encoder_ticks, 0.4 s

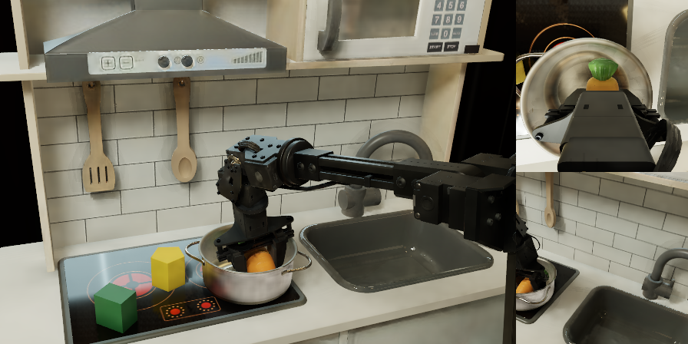R joints 21 10 3 -15 73 25, 335 86 29, 16 -19 -97, -2 -98 19, 36. Camera -207 318 396, 85 -36 -39, -38 -93 3
2283,2157,2078,1876,2880,2327,36

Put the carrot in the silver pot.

2281,2158,2083,1878,2865,2329,51
